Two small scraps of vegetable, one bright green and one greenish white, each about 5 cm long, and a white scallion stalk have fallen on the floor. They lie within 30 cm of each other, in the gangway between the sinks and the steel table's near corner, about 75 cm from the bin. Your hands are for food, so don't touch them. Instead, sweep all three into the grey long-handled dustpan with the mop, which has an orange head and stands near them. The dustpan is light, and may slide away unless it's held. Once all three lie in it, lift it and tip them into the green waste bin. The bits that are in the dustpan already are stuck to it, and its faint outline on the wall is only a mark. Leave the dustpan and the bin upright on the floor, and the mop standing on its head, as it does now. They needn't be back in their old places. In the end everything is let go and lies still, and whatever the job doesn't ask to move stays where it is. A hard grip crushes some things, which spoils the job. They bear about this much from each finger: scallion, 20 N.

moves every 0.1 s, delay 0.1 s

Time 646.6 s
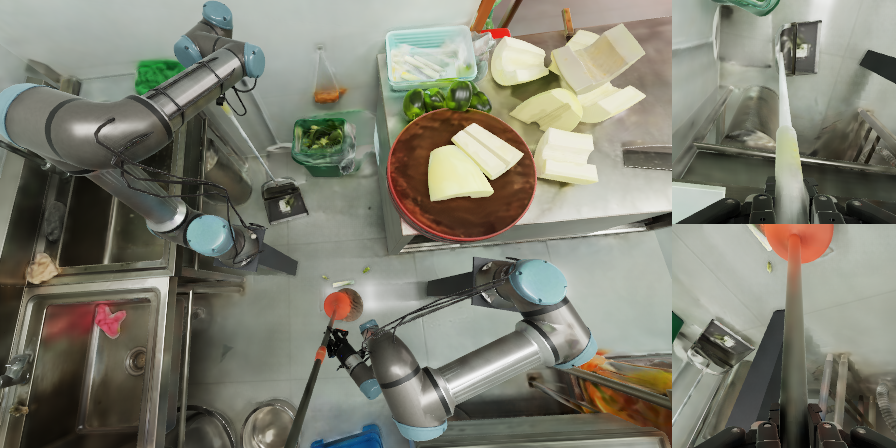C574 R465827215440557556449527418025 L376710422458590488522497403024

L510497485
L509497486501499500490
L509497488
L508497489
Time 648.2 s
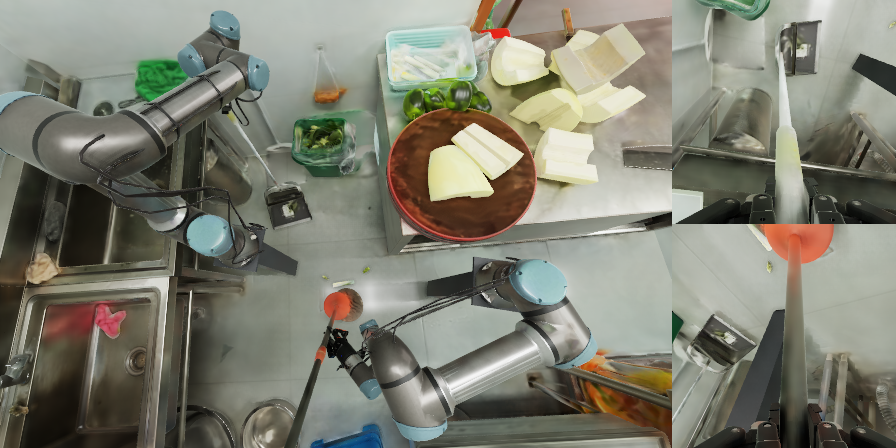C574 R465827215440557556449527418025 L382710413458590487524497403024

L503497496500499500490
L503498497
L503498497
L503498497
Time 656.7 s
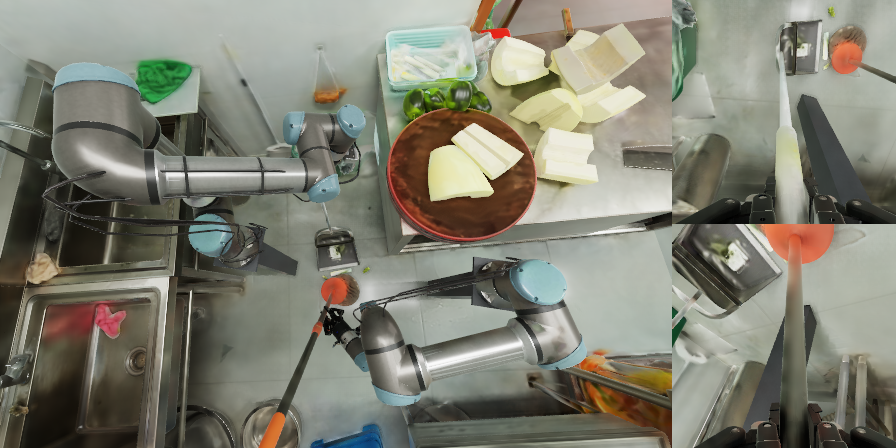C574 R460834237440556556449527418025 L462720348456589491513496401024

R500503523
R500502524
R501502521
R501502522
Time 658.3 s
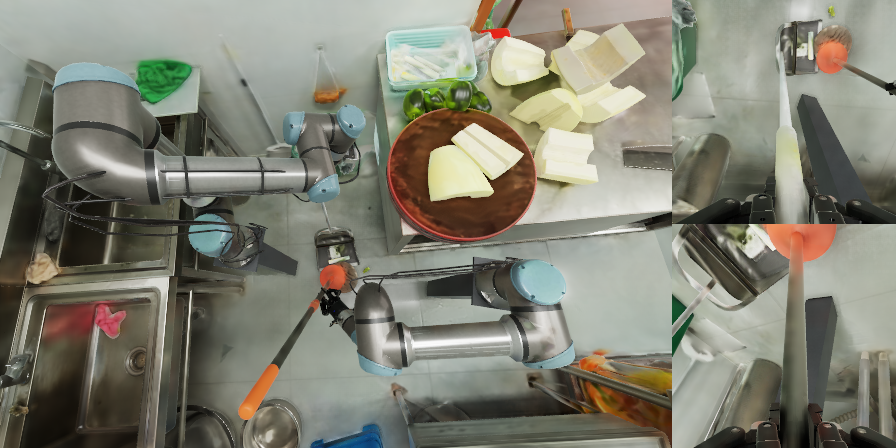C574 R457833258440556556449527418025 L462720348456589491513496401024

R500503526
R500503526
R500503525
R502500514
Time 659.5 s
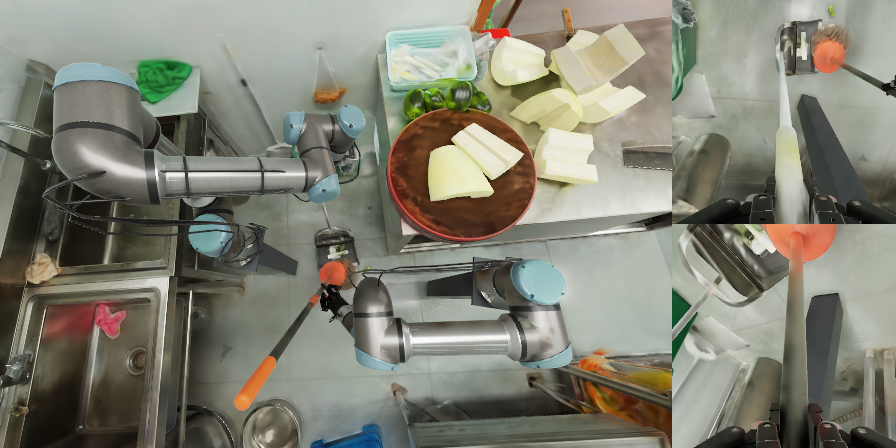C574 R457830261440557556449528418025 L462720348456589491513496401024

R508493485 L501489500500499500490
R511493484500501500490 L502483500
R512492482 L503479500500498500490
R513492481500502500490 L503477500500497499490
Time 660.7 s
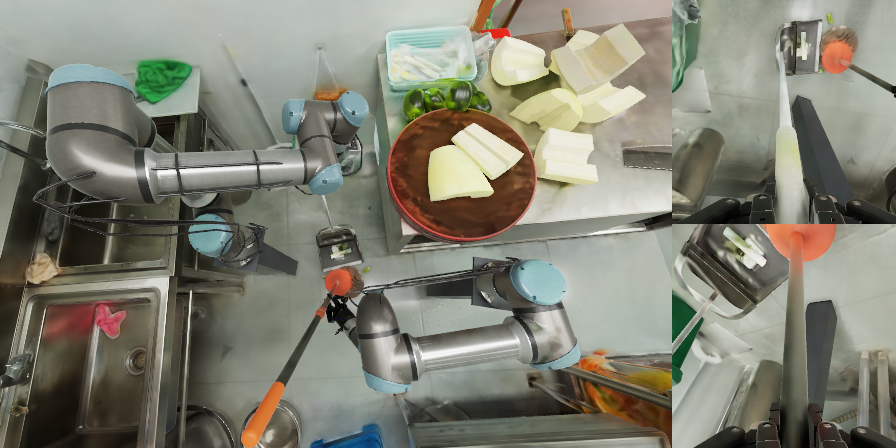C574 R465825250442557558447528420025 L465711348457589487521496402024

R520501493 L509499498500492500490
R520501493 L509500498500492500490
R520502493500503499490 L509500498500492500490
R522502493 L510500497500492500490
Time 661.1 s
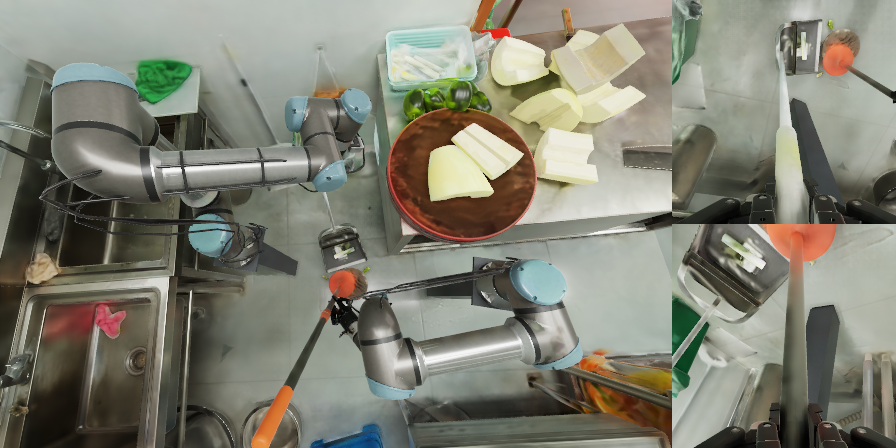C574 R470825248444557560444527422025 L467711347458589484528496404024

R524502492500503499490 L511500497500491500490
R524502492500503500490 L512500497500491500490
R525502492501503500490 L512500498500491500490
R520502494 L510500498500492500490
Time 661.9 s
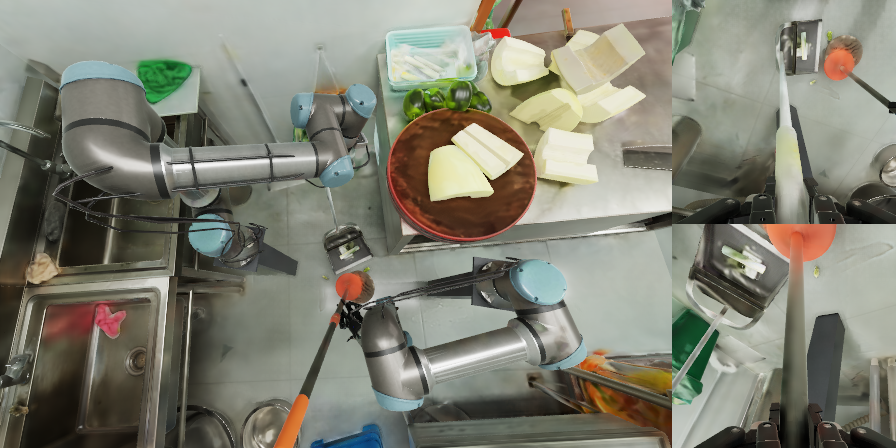C574 R480826244446557563441527424025 L472711346460589479541496409024

R523502493500503500490 L512500497500491500490
R522502493500503500490 L511500497500492500490
R521501494 L510500497500492500490
R519501495500503499490 L508500498500494500490
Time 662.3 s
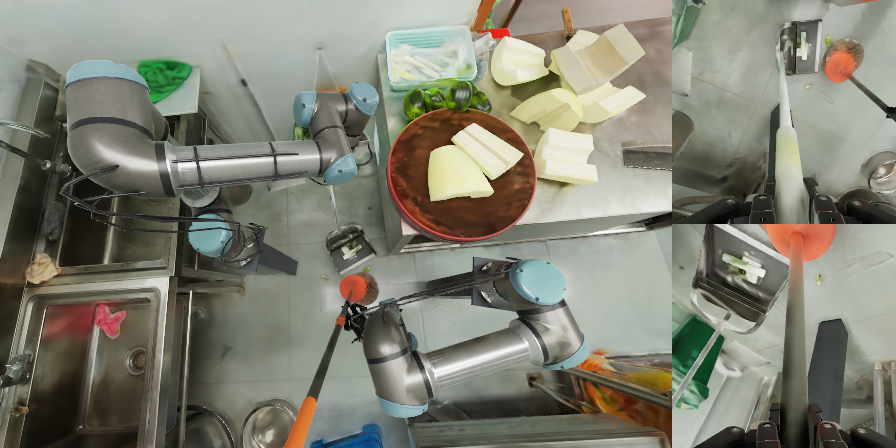C574 R485826242448557564439527426025 L474711345462589476547497412024

R518501495 L505500499500496500490
R516501496 L503500500
R515501496501502499490 L502500500
R513501497
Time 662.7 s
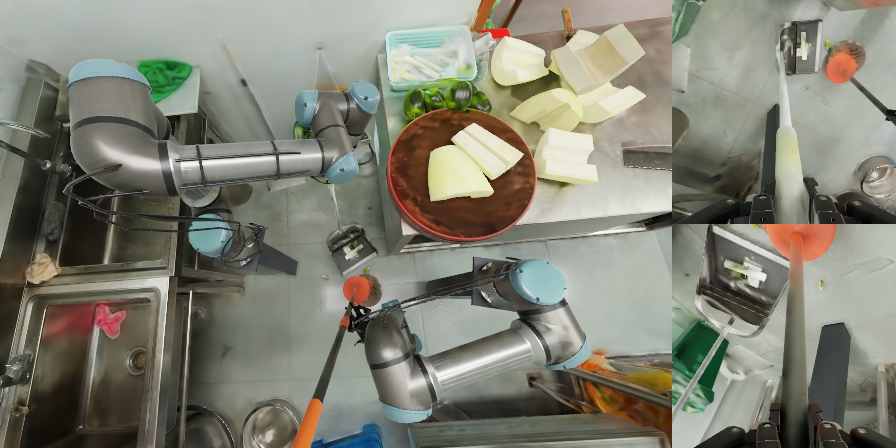C574 R489827241449557565438527427025 L476711345463589474551497414024

R512501497
R511501497500502500490
R510501498
R510501498
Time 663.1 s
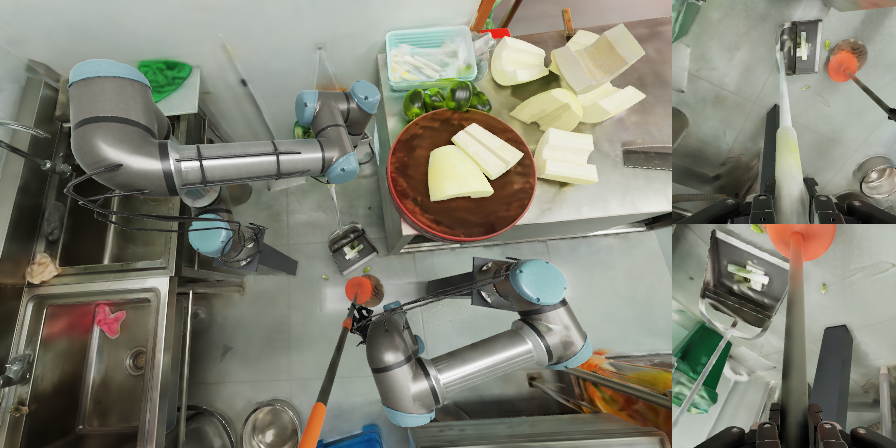C574 R492827240450557565437528428025 L476711345463589474551497414024

R509501499
R508501499
R508501499
R507501499
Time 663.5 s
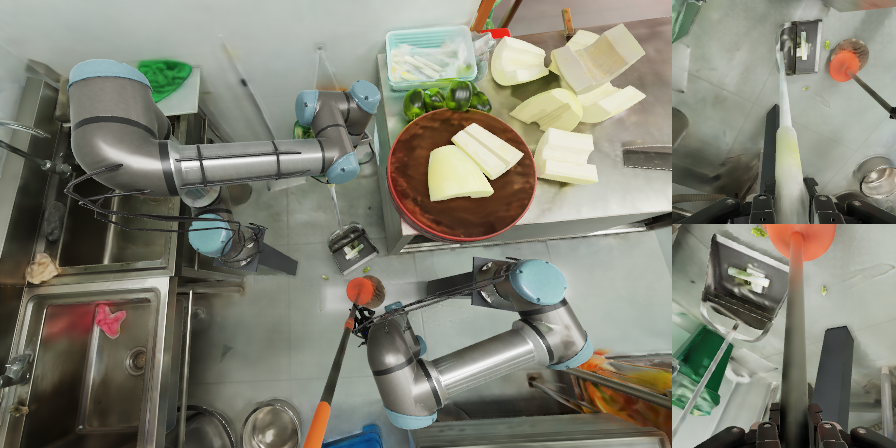C574 R494827240451557566436527428025 L476711345463589474551497414024

R507501499
R506501499501501499490
R506501499
R506501500
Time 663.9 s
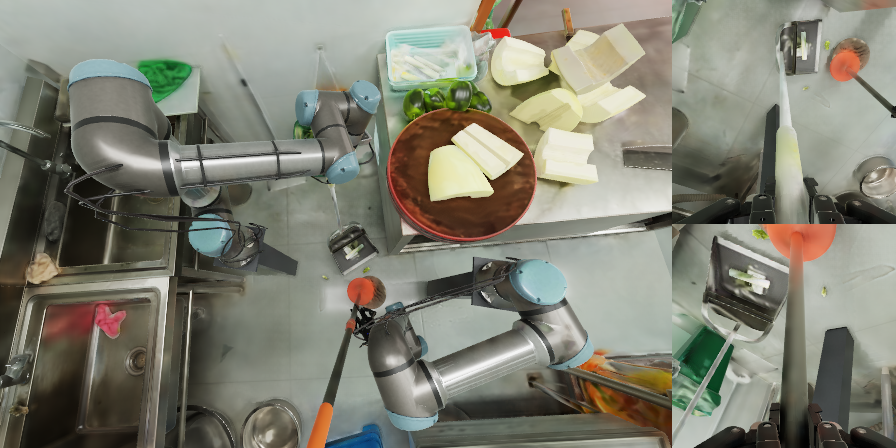C574 R495827239451557566436527428025 L476711345463589474551497414024

R506501500
R506501500
R506501500
R506500499
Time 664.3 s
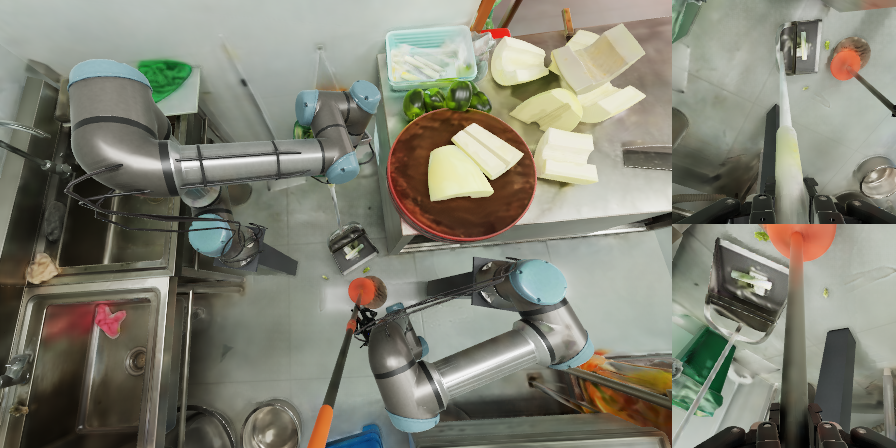C574 R496827239451557566435528429025 L476711345463589474551496414024

R506500499500501500490
R505501500
R504501500
R503501501
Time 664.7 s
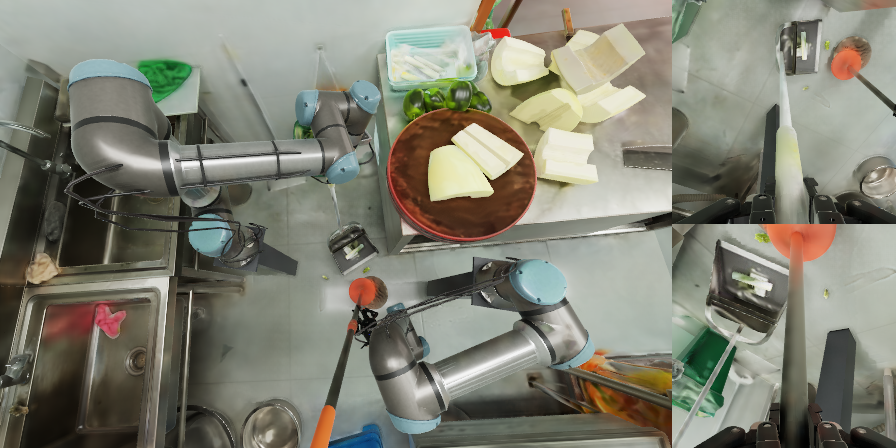C574 R497827238452557566435527429025 L476711345463589474551496414024

R503501501
R502500501
R502500501
hold
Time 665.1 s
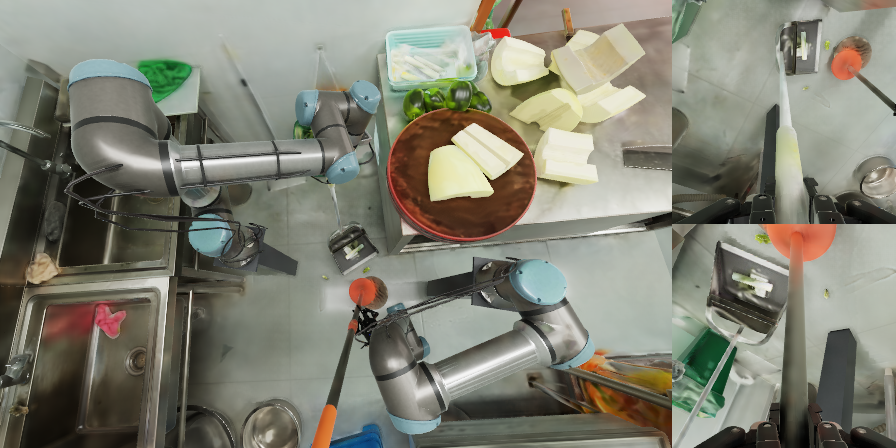C574 R497827238452557567435527429025 L476711345463589474551497414024

hold
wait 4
R499505500 L500506499
R499510500 L500512498
R498516501501500500490 L501517497
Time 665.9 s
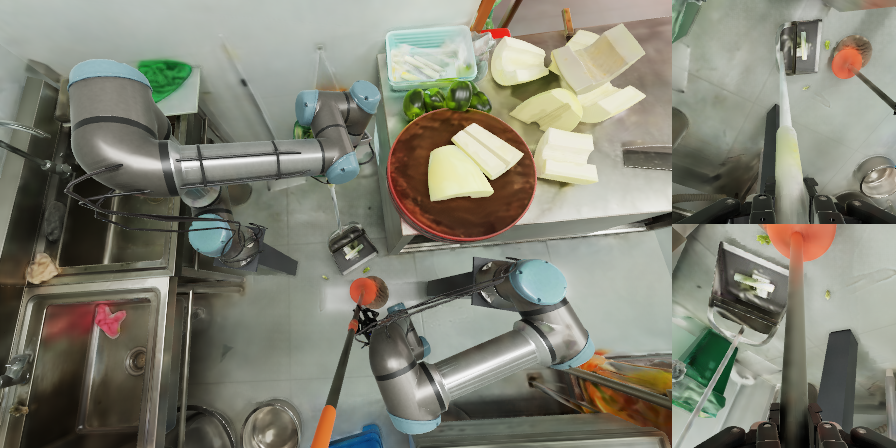C574 R498827239452557567435528429025 L476711345463589474551497414024

R499520502 L502521496
R499521502 L501522495
R499520506 L501520496
R498519510 L501518497
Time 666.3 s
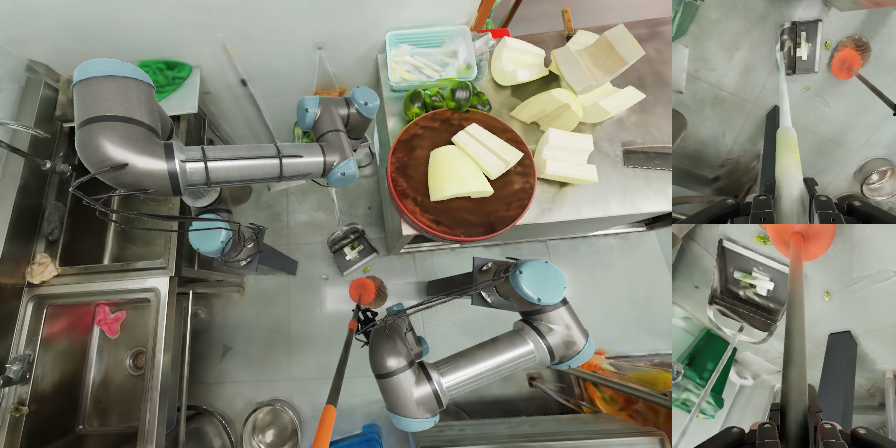C574 R497831239452556567435528430025 L476715344463589474551497414024

R498514515 L501513498
R497510519 L501509498
R496507522 L501506499
R496504524 L501504499
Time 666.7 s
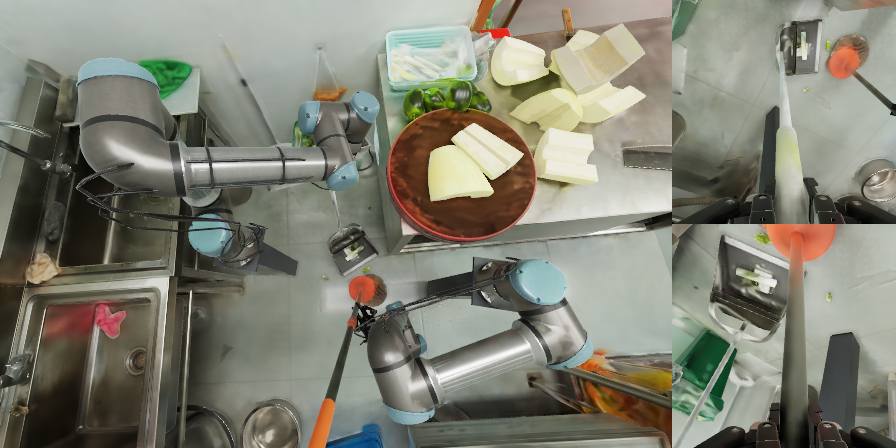C574 R496834242452556567435528430025 L476719344463589474551497414024

R495503525 L501504499
R495502525 L501503499
R496502525 L501503499
R496501525 L501502500
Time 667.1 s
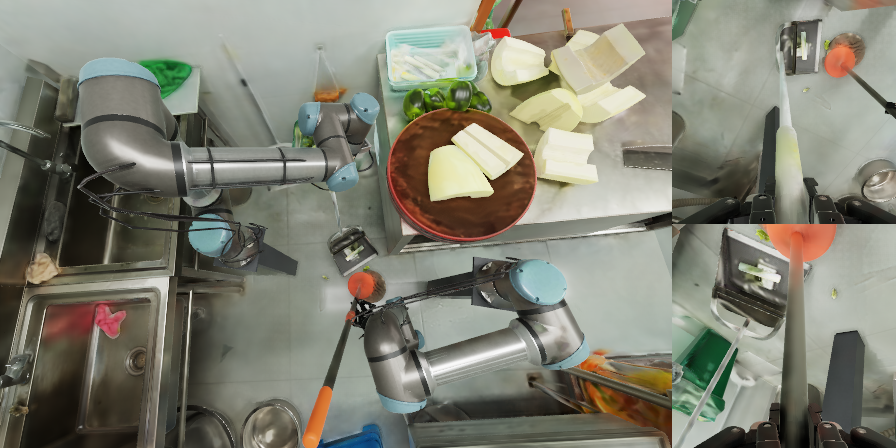C574 R495834247452556567435528430025 L476720344463589474551497414024

R496501525
R496501521
R496500521
R496500521
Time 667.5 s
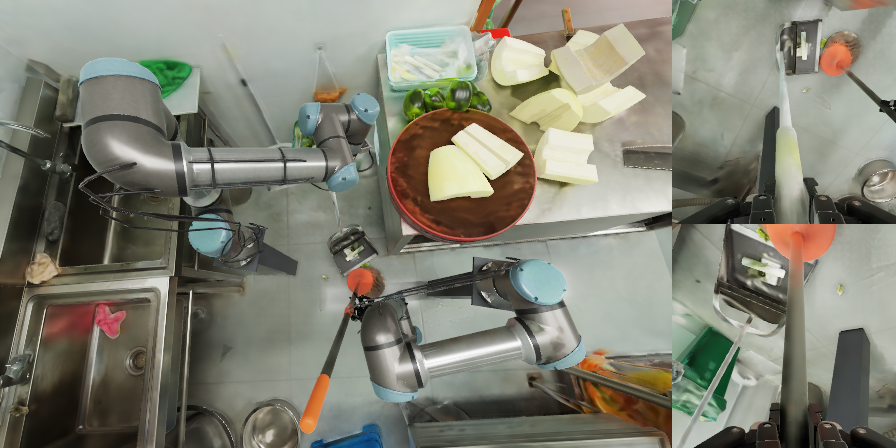C574 R493834253452556567435528430025 L476720344463589474551497414024

R496500522
R497500519
R497501519
R497501520
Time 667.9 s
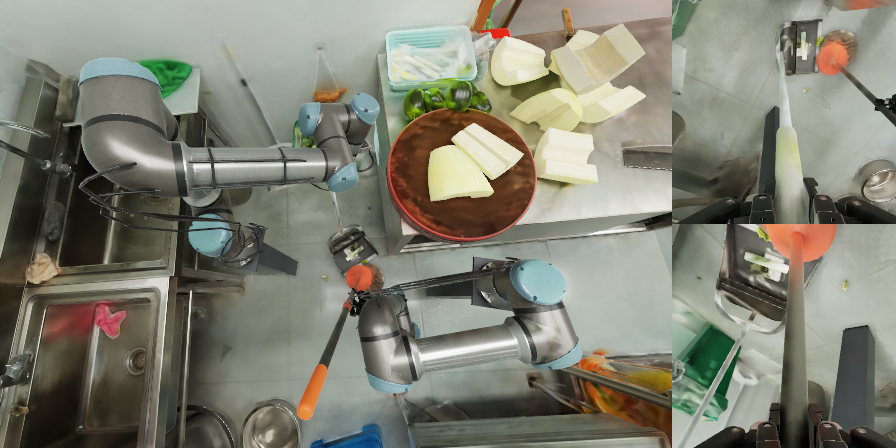C574 R492834258452556567435528430025 L476720344463589474551497414024

R496501522
R496501523
R496501524
R496502521
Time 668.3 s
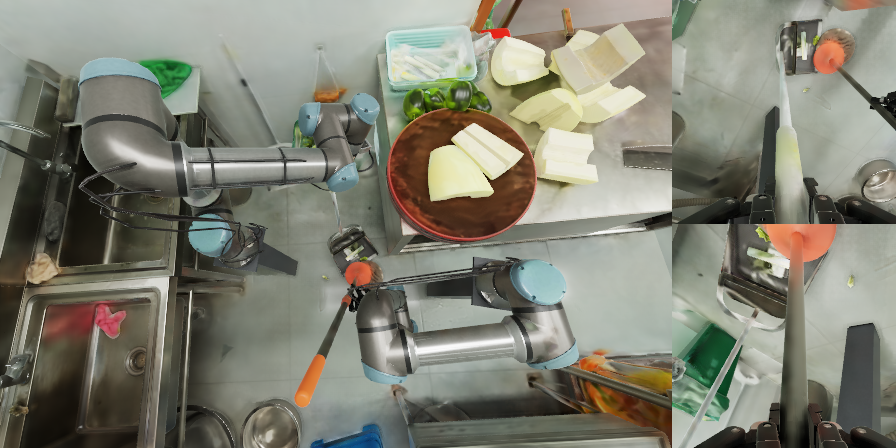C574 R491834262452556567435528430025 L476720344463589474551497414024

R496502522
R496502522
R496502523
R496501524
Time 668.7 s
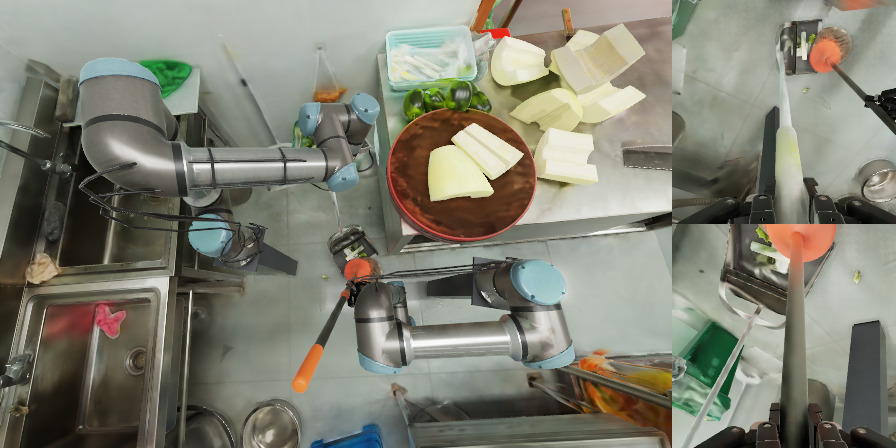C574 R490834268452556567435528430025 L476720344463589474551497414024

R496501524
R496501521
R499499510
R501496499
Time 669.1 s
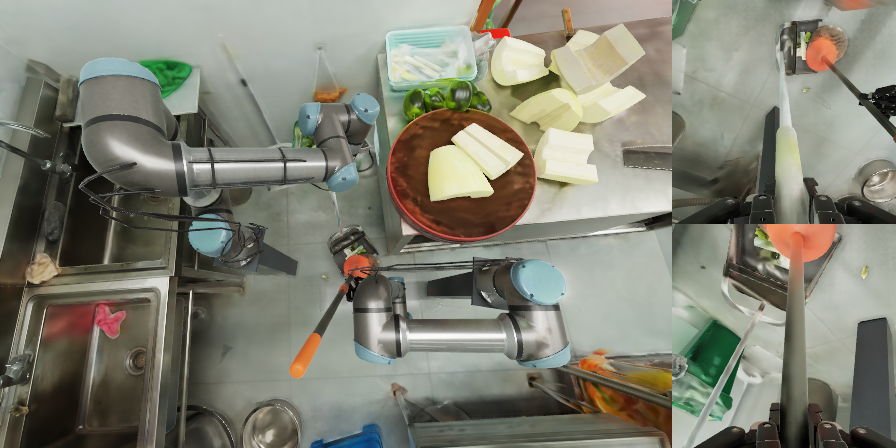C574 R489833273452556567435528430025 L476720344463589474551497414024

R503493490
R504491485
R504488481
R504488480
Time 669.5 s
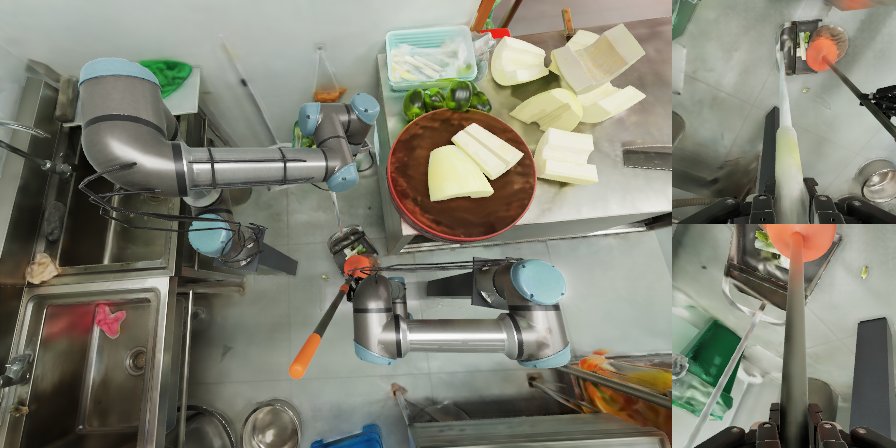C574 R489832272452556567435529430025 L476720344463589474551497414024

R505487479
R504489481
R500490481 L499495500500502500490
R496491481 L499490500
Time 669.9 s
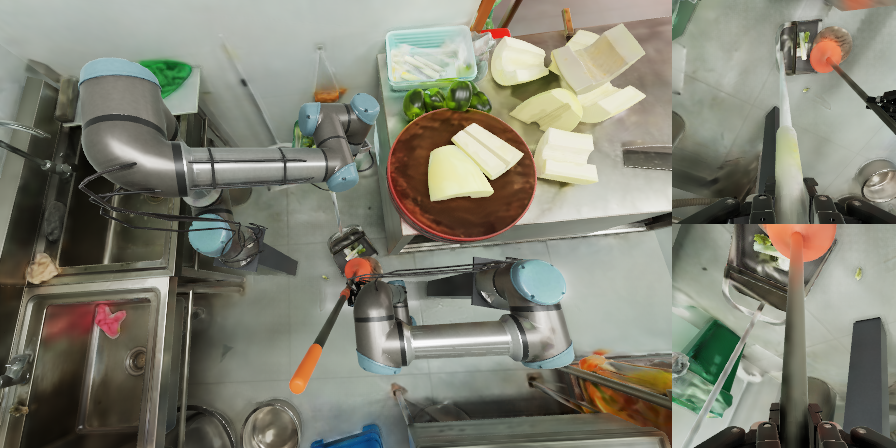C574 R490829267452556567435529430025 L476720344463589474551497414024

R492492481 L498485501500503500490
R490492480 L497480501500504499490
R488492480 L498478501500504499490
R487492479 L497477501500504499490
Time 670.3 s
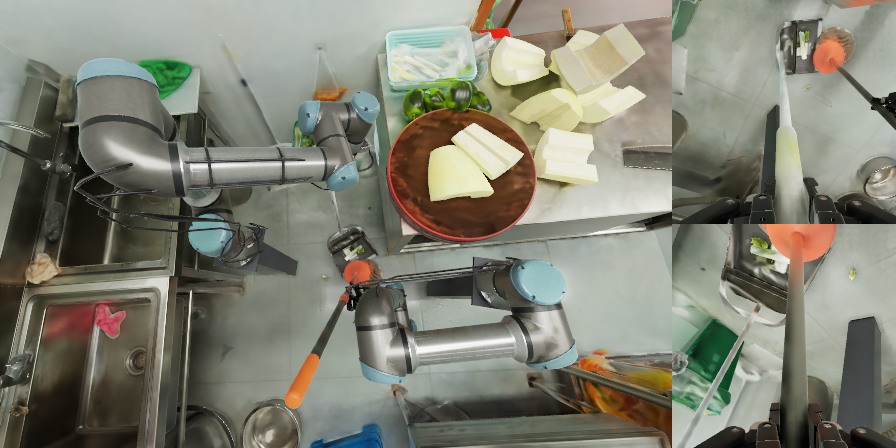C574 R489827263452556567435529430025 L475717344462589475549497413024

R486492479 L497477501500503499490
R489494484 L498482501
R487496486 L497487501500504500490
R485498489 L496491501500505500490
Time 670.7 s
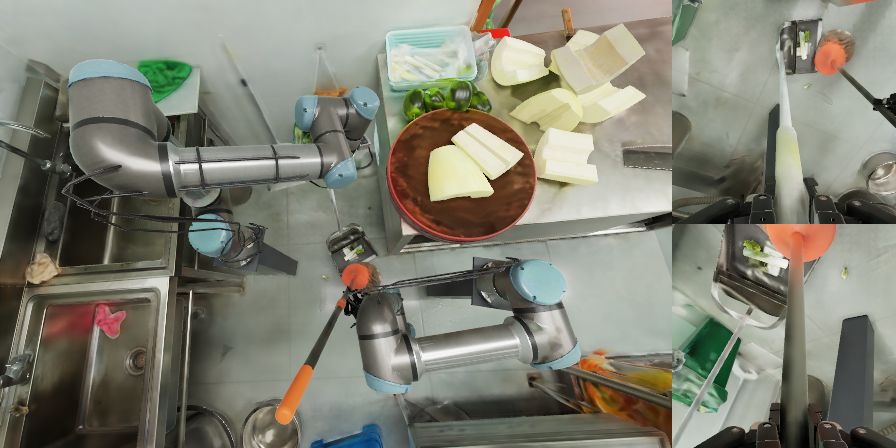C574 R486826258452556567435529430025 L475713344462589476547496412024

R482499489501500501490 L494495501500507500490
R479500489 L493496501500508500490
R478500489 L492497502500509499490
R477500489 L491498501500509500490
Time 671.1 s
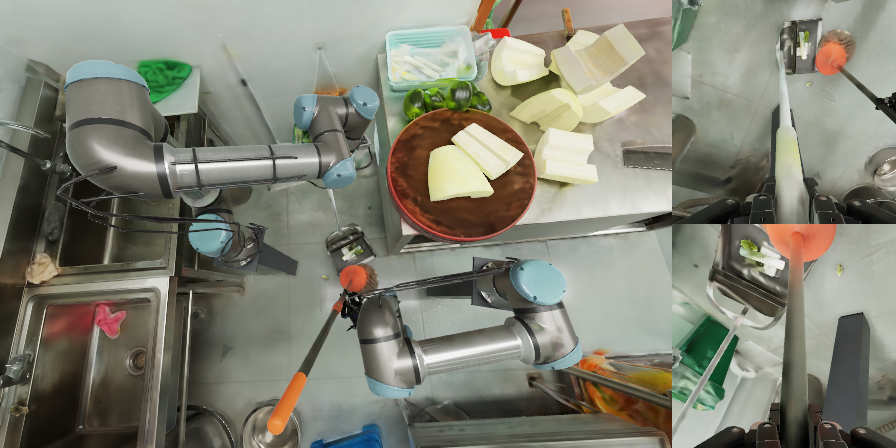C574 R483825255452556568435529430025 L473711344461589478542496410024

R476500489 L491499501500509500490
R478500490 L492499501500508500490
R478500490 L492499501500508500490
R478500490 L492499501500508500490
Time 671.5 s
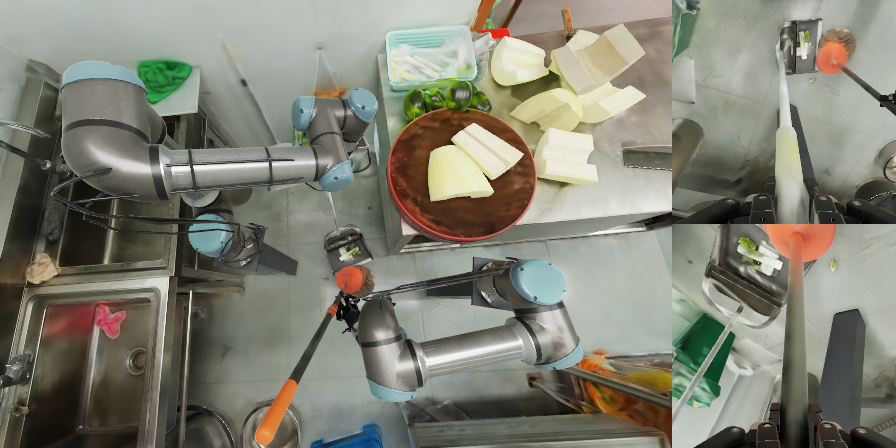C574 R477826253452556568435529430025 L471711344459589481536496407024

R478500490 L492499502500509500490
R477500489 L491499502500509500490
R477500489 L491499502500509500490
R477500489 L491499501500509500490
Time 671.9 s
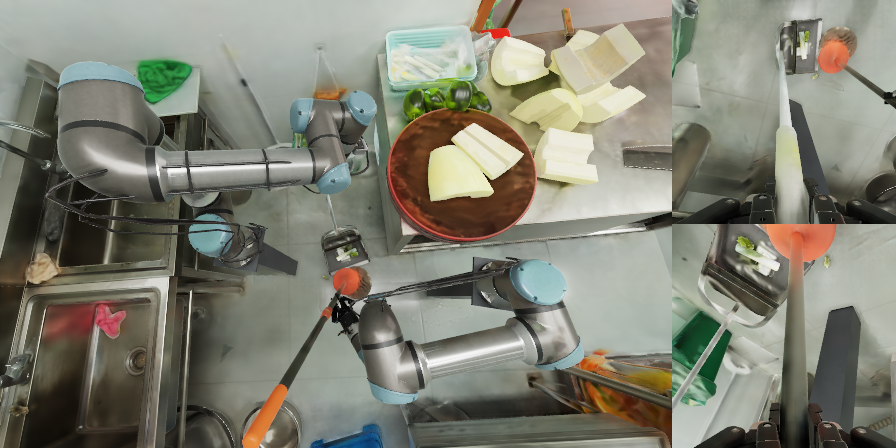C574 R472826250452556568435529430025 L470711345458589483529496404024

R476500489 L491499501500509500490
R479500490500499500490 L492499501500508500490
R478500490 L492499501500508500490
R478500490 L492499501500508500490
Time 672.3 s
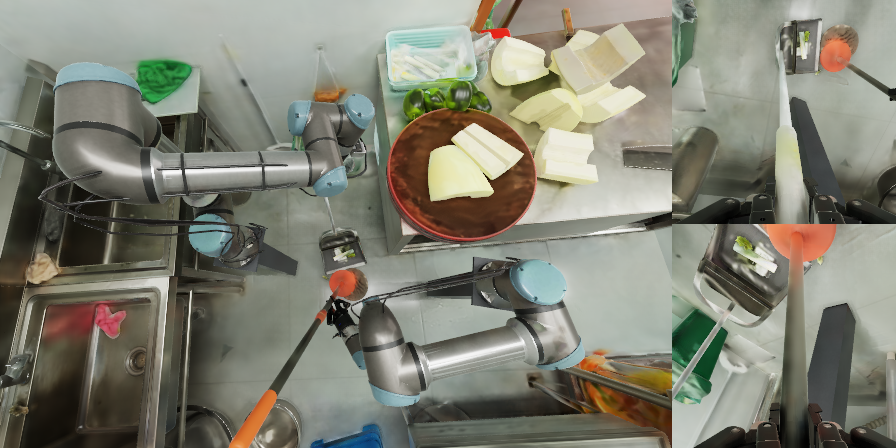C574 R467826248452556568435529430025 L467711345457589486522496403024

R477500489 L492499501500508500490
R477500489 L491499501500509499490
R477500489 L491499501500509499490
R477500489 L491499501500509499490
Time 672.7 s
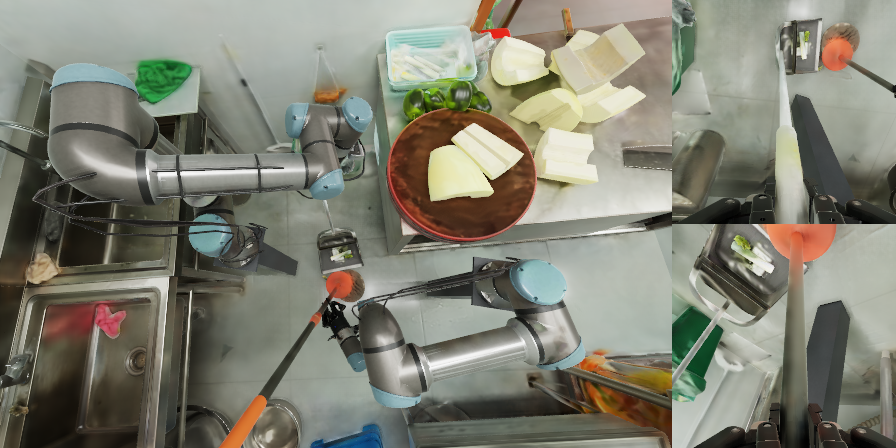C574 R462826245451556568435529429025 L465711345456589489516496401024

R477500489 L492499501500509500490
R479500490 L492499501500508500490
R479500490 L492499501501508500490
R479501490 L492499501501508500490
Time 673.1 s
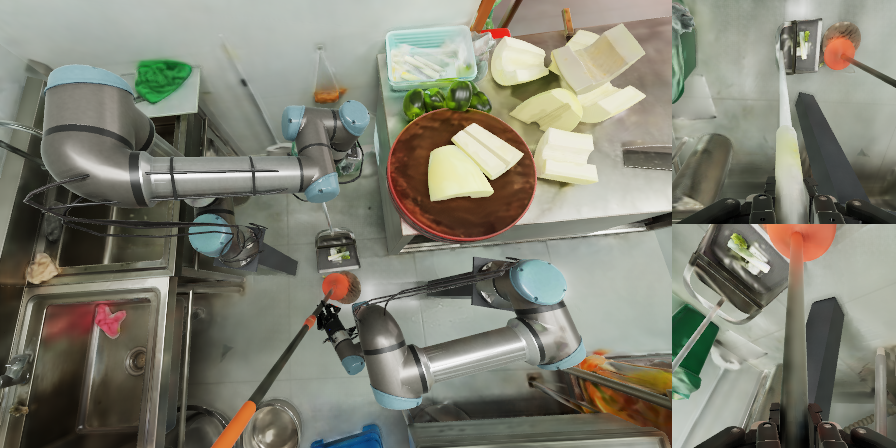C574 R457826243451556567435529429025 L464711345456589492509496400024

R479501490 L492499501500508500490
R478502490 L492499502500509500490
R479503489 L492499502500509500490
R478503489 L492499502500509500490
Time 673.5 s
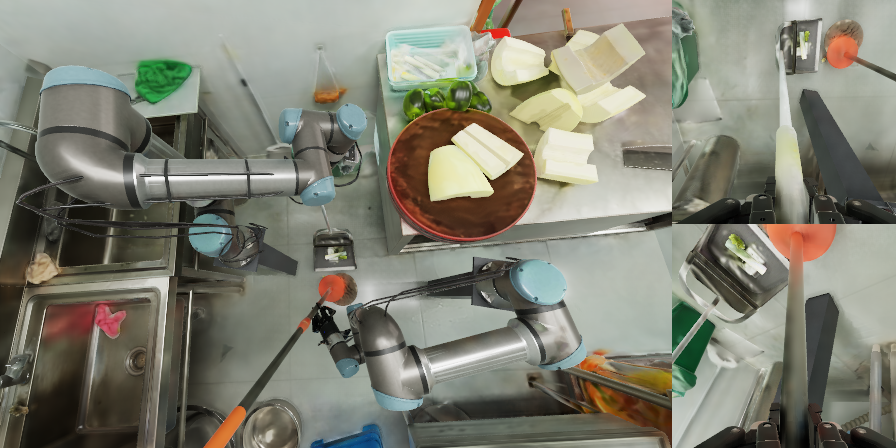C574 R451826240451555567435529429025 L462711345455589496502496400024

R478503489 L492499502500509500490
R480502490 L493499502500508499490
R481502491 L493499501500508499490
R481502490 L493499501500508499490
